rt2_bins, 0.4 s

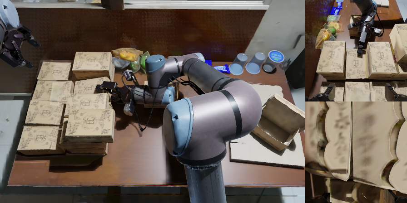R 574 227 70, 23 93 -30, -1 31 95, 87. L 579 414 300, 0 -50 -87, -100 -1 1, 87. Camera 43 11 947, 49 -1 -87, 0 -100 1

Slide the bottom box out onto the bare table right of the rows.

0 127 114 125 116 129 129 0 128 128 128 128 128 128 0
